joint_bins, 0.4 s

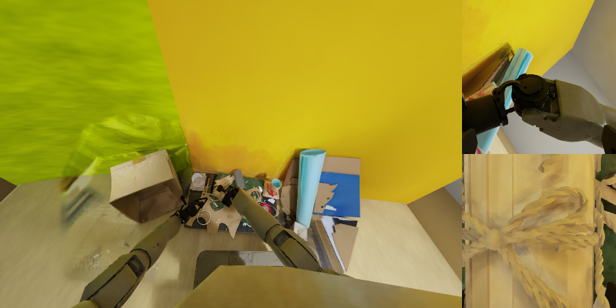R joints -16 2 38 44 25 -30 25, 511 80 31, 24 27 -93, 87 -48 9, 89. L joints 6 30 -43 -44 86 3 91, 422 218 203, 45 -81 38, -57 7 82, 89. Torso joints -523. Base. Camera 157 61 1033, 60 0 -80, 1 -100 1

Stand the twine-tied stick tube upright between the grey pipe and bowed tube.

123 127 138 121 113 130 122 255 128 128 128 128 128 128 128 252 128 128 128 128
